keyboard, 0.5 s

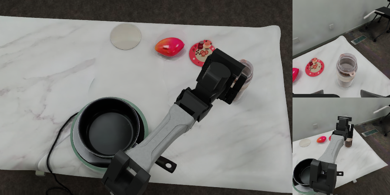R 236 1008 491, 55 49 68, 79 -2 -62, 74. Camera 1257, 0 92 40, 100 0 0

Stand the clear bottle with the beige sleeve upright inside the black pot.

> d13 w6 i1 e2 l1
